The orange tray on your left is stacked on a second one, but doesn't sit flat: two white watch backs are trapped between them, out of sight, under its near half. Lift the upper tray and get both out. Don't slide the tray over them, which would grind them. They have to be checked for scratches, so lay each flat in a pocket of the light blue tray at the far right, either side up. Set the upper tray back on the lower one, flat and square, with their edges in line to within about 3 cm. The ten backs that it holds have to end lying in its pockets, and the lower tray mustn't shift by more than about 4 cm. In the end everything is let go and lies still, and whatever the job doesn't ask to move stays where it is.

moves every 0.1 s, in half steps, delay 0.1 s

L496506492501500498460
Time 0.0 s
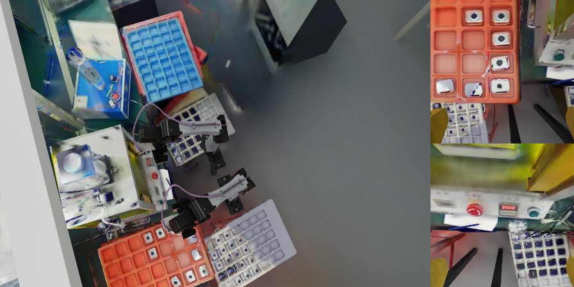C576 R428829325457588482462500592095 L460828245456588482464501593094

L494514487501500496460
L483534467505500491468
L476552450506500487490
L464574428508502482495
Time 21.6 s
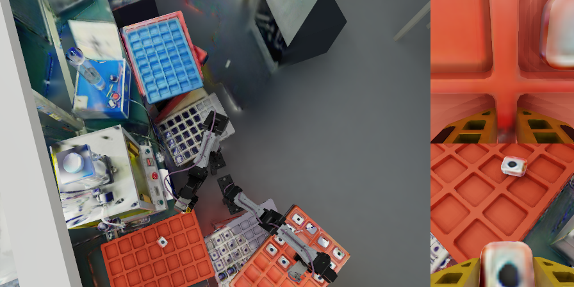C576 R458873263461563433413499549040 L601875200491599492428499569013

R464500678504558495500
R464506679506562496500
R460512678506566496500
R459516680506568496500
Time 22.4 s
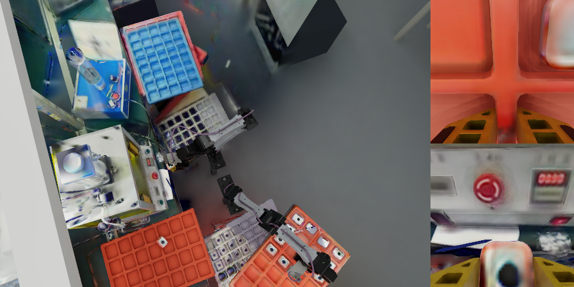C576 R441870320424560477471501596040 L601875200491599492428499569013

R470510648503550499500
R467504643501546503500
R462500639503544505500
R454492638503542509500
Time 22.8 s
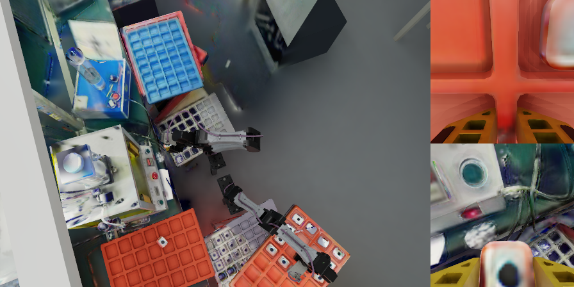C576 R436874348424565507510500599040 L601875200491599492428499569013

R450482644506542514500
R444468650508544520500
R440452661511546525500
R436442667517546526500
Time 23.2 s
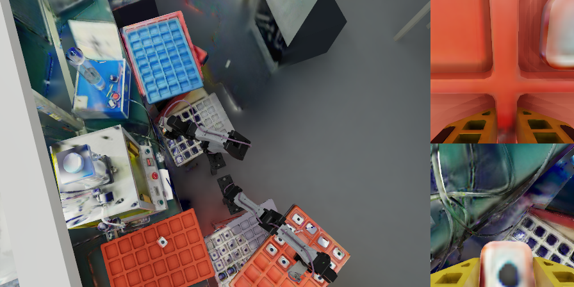C576 R432882371434571526538501592040 L601875200491599492428499569013

R440440676519548527500
R445446678518550523500
R454452683517552520500
R457452686517554518500
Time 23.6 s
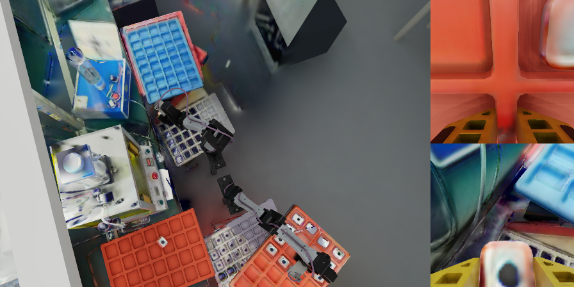C576 R425882396441568544560500580040 L601875200491599492428499569013

R464456686518556516500
R468460685517556514500
R474468674515554513500
R481476664513552511500
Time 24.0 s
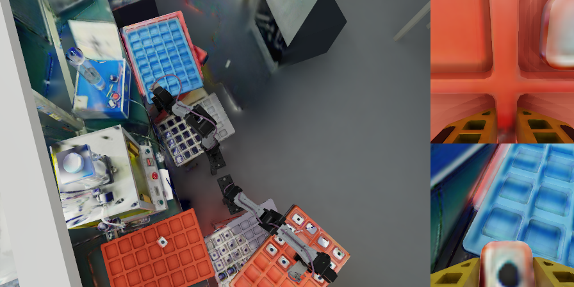C576 R418882424454565560579499562040 L601875200491599492428499569013

R492494638512546510500
R496508618510540507500
R503520589509530505500
R505524571509524505500
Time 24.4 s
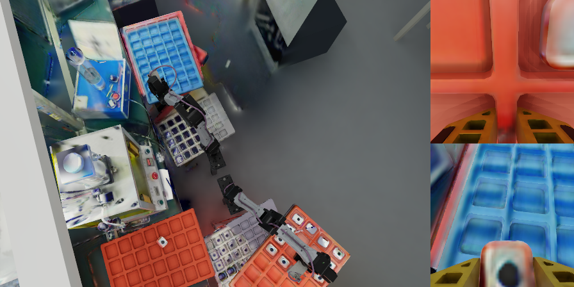C576 R415887444466563570590499544040 L601875200491599492428499569013

R507510551510518507500
R504494541510514507500
R502476534512510508500
R498464531512508508500
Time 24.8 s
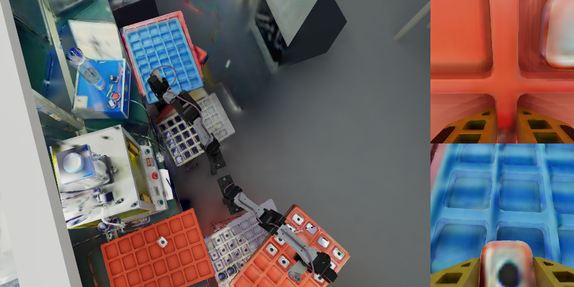C576 R416895448472564572592498538040 L601875200491599492428499569013

R498464527510506507500
R501468523508506507500
R502470521509504505500
R502472520507504504500
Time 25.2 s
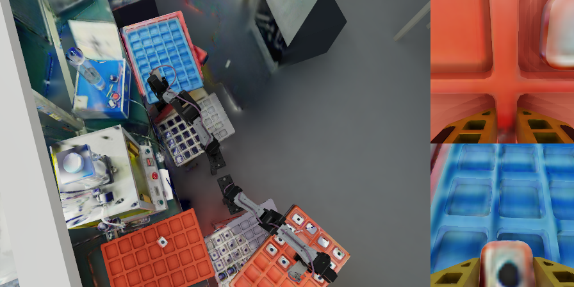C576 R415894450472562573593499537041 L601875200491599492428499569013

R503474518507504504500
R500480513505502504500
R500486506
R499492502
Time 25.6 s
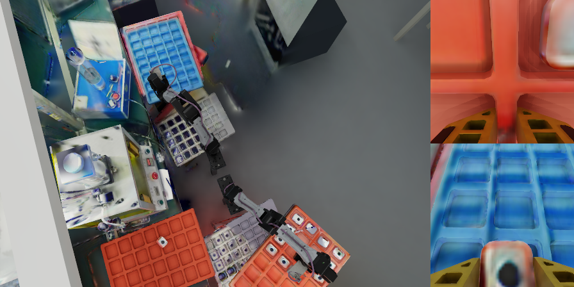C576 R416892452472560575593499536041 L601875200491599492428499569013

R498492499
R498494499
R498494499
R498494499
R498494499
R498494499
R498494499
R498494499
R498494499
R498494499
R504496501506502502500
R509498505510502503500
R513502504513504504500
R520512502514504502500
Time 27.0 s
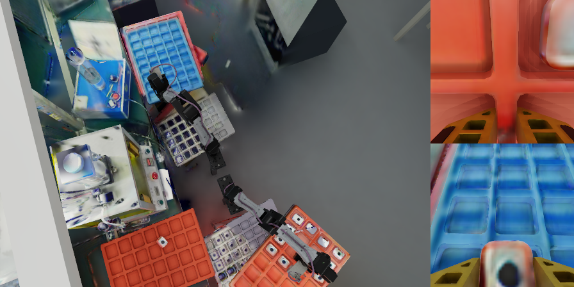C576 R415890453471557577594500535041 L601875200491599492428499569013

R521526500509504499500
R516532501505502497500
R513536500
R514548496
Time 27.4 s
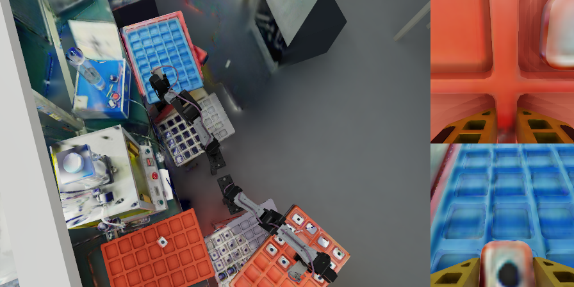C576 R416889454470551580594501534041 L601875200491599492428499569013

R515558492497500491500
R515564492495500490500
R516568490493500489500
R518566489493500489500
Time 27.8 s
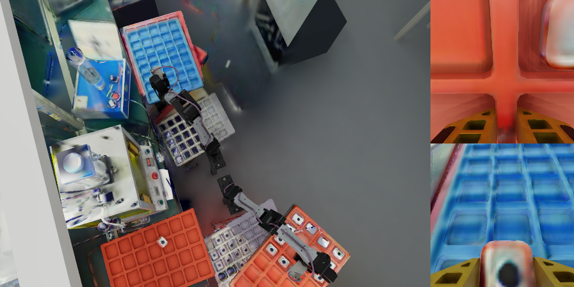C576 R416889455469549582594502534041 L601875200491599492428499569013

R518562489493500489500
R518558489493500489500
R516556490491500489500
R516558488491500489500
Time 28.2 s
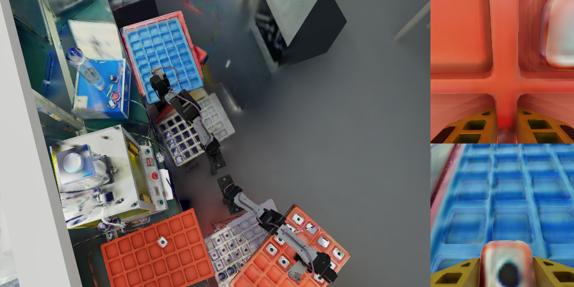C576 R416890455469548582594502534041 L601875200491599492428499569013

R516558488491500489500
R516552488491500489500
R511534493494500492500
R504510499
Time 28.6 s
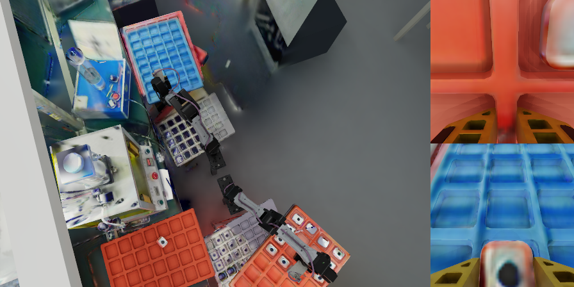C576 R418896453471553580594500534041 L601875200491599492428499569013

hold
hold
hold
R500498500500502500514
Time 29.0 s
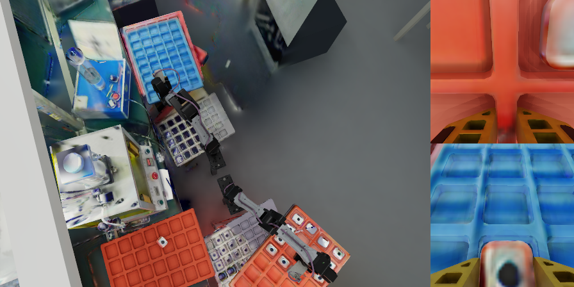C576 R418897453472553580594499534041 L601875200491599492428499569013

R500498500500502500512
R498498499500500500508
hold
hold
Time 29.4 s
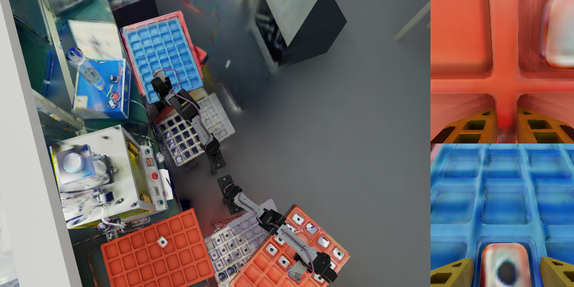C576 R418897453472553580594498534052 L601875200491599492428499569013

hold
R496486501501500503500
R496476501503500505500
R494450504508500509500
R494424506513500512500
R493392496516496516500
R493368483519494519500
R500388433512484514521
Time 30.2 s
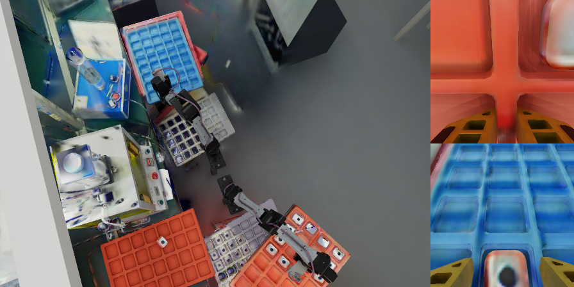C576 R418891453471549582594500534052 L601875200491599492428499569013

R507422391502474507521
R508456349494462500512
R504470335490456497500
R504474329491454495500
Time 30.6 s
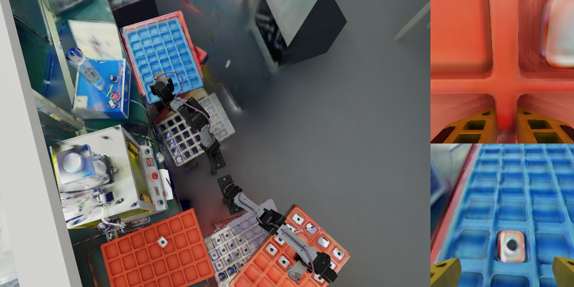C576 R422880438462548579590502543073 L601875200491599492428499569013

R507476328492454493500
R509482327490454491500
R514488326488454490500
R520496326487454488500
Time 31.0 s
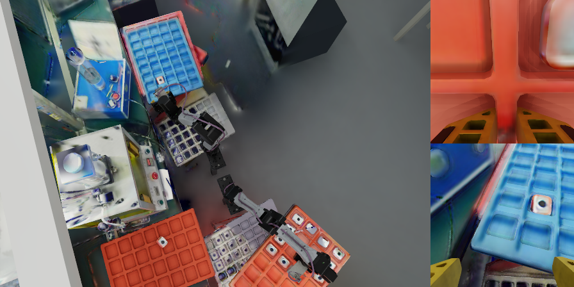C576 R423875411447551567579501561073 L601875200491599492428499569013

R527504324488456486500
R533510324487456481500
R539516326488458479500
R547518332490462480500
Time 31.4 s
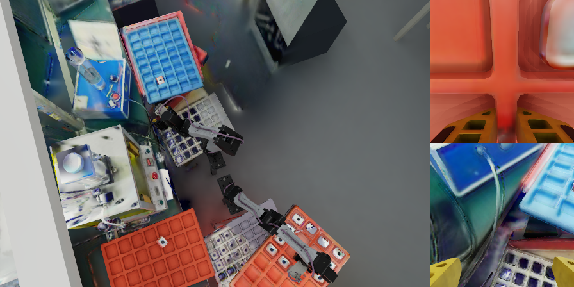C576 R425870383433554551561501579073 L601875200491599492428499569013

R556524337490466478500
R563528344491470476500
R567528349493474477500
R570524359496478480500
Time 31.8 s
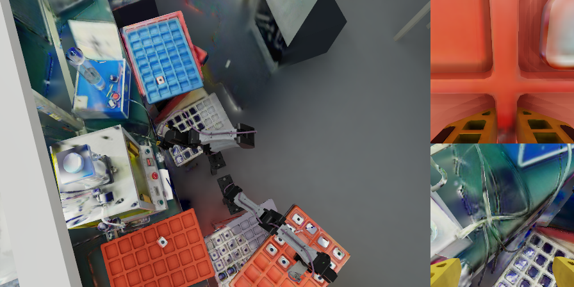C576 R430870353425560529536500593073 L601875200491599492428499569013

R567510368499480485500
R562494377499484491500
R557486380497488495500
R555492379499488496500
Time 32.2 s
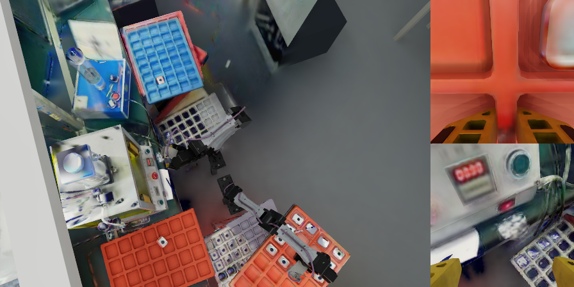C576 R440872325426567509512499599073 L601875200491599492428499569013

R553492380499488497500
R550488377496486499500
R547484372494484500500
R545482365494480500500
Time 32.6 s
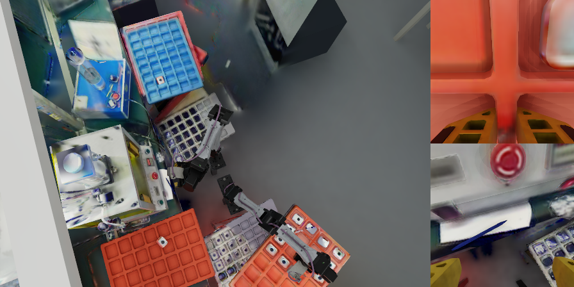C576 R449874301430571499494496600073 L601875200491599492428499569013

R544486361496476501500
R534488355496472499500
R525488349494468498500
R505492340493462496500
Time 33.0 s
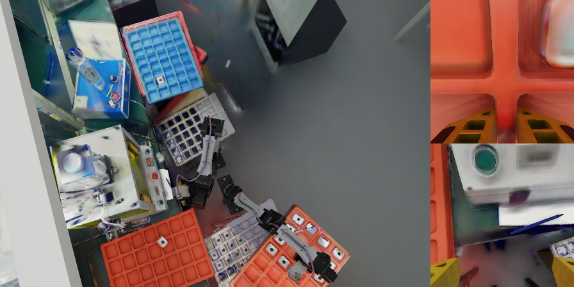C576 R456873277432573488478496598073 L601875200491599492428499569013

R493496332496454492500
R469502333499450491500
R450504333499446491500
R428508345499446491500
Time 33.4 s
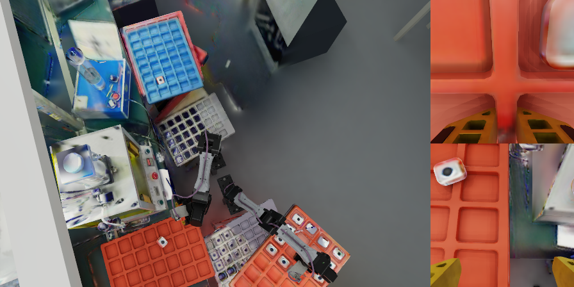C576 R453874252438575475460497592073 L601875200491599492428499569013

R419510352499446491500
R426514371499448491500
R436516385498452493500
R456520408499460496500
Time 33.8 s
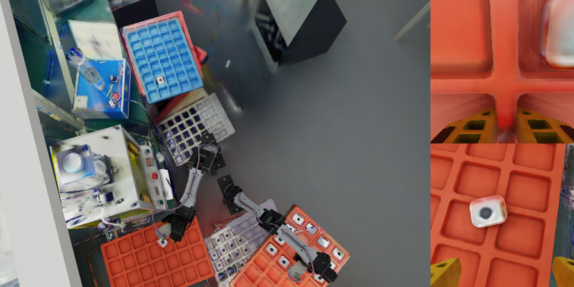C576 R439878232448578464443499582073 L601875200491599492428499569013

R466522422499466496500
R482520446499474497500
R489514461497482497500
R497504476496488499500
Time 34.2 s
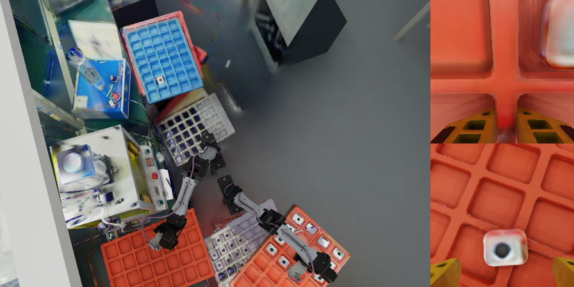C576 R432883222455579459432499574073 L601875200491599492428499569013

R498496479494492498500
R499492483494494500500
R499492483494494498500
R499494485496496499500
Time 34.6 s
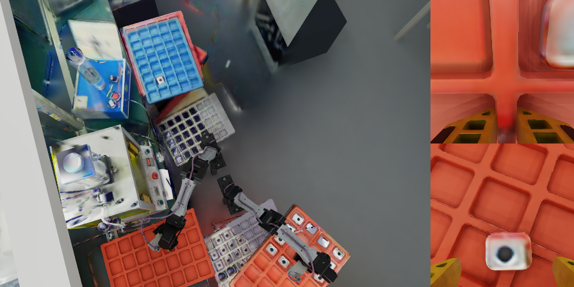C576 R432883221456579458430500572073 L601875200491599492428499569013

R498494487
R499498491
hold
hold
